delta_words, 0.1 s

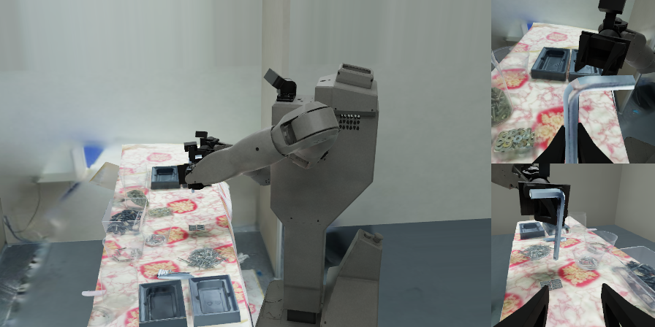R -188 703 1921, -20 0 -98, -98 0 20, 44. L -191 673 1776, -19 25 95, 98 -5 21, 10. Base. Head 22 56. Camera 866, 0 34 94, 100 0 0

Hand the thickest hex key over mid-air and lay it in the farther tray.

R near 1 tipaway 0 open 1 L left 2 up 2 away 24 tipaway 5 cw 4 tipleft 1 close 5 B500500500
